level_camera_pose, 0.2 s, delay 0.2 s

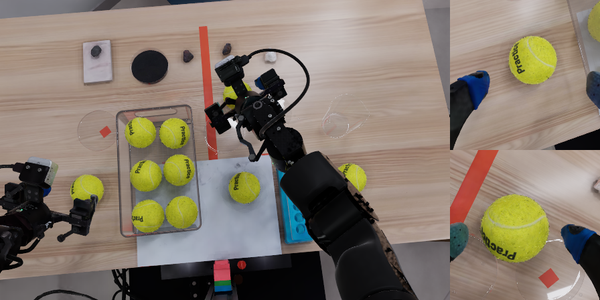R 30 770 298, -17 83 53, 85 -14 50, 91. L -294 719 78, 20 87 46, 97 -10 -23, 92. Camera 816, 0 97 22, 100 0 0
R508693325483583553585486550091 L427680270520587546597490477092

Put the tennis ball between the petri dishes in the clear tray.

R507695325483583552584485551091
